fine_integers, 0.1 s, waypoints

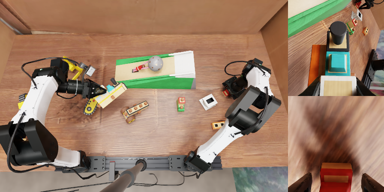R 355 -493 19, 0 0 -100, -89 -46 0, 51. L 311 145 189, 7 -87 -49, -53 -45 72, 31. Camera 53 -33 850, 33 0 -95, -1 -100 0
35470,-49257,1922,-26825,16351,-26,5107,31067,14494,18939,20400,-5451,4186,3127

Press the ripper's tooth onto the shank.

35288,-49065,1355,-26900,16290,-78,5178,31084,14515,18891,20406,-5481,4189,0
